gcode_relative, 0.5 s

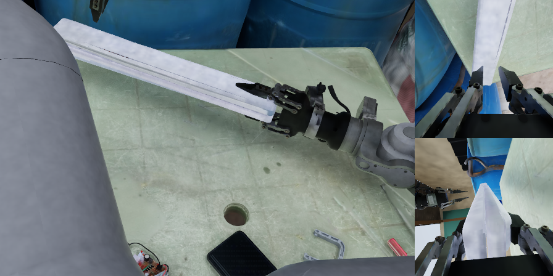R 554 -5 110, 44 90 -1, -2 -1 -100, 46. L 666 238 193, 6 16 -99, -95 31 -1, 24. Camera 0 197 700, 60 -18 -78, -11 -98 14

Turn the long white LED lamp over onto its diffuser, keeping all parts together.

T1 G91 G1 X15.3 Y-21.6 Z-14.1 A-1.1 B0.5 C4.6 S1.2
T2 G91 G1 X3.6 Y5.6 Z-1.7 A0.3 B0.0 C0.5 S24.0
